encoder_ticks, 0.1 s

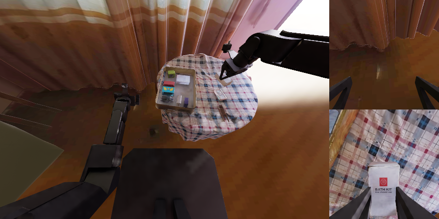R joints -82 53 92 -98 -87 -22 70, 592 -274 100, 18 7 -98, 39 -92 0, 34. L joints 7 -8 -1 87 1 1 -34, 616 265 -82, 86 8 -51, 1 -99 -14, 99. Torso joints 240. Base. Camera 219 28 418, 50 0 -87, 0 -100 0
1119,2653,3096,936,1061,1801,2849,34,2124,1952,2036,3033,2054,2058,1659,99,240,0,0,2048

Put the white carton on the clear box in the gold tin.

1119,2619,3095,943,1061,1764,2852,33,2124,1952,2036,3033,2054,2058,1659,99,240,0,0,2048
